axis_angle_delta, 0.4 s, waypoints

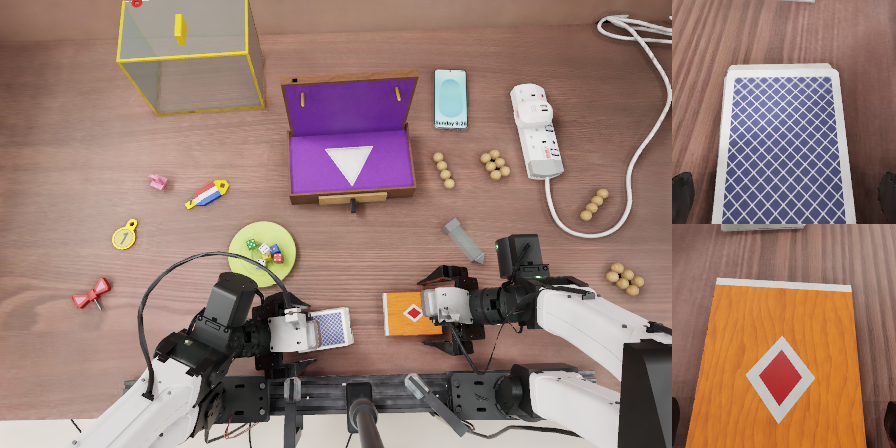R 137 -125 20, 0 71 -70, 100 3 3, 96. L 105 88 22, 9 -70 -71, -99 -11 -1, 89. Camera 63 33 785, 30 0 -95, -1 -100 -1

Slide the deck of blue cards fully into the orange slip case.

right position: 0.0 0.0 -0.1; rotation: 0.01 0.83 -0.55 1.8
left position: 0.1 0.3 -0.5; rotation: 0.70 0.35 0.62 2.5; gripper: 9.0
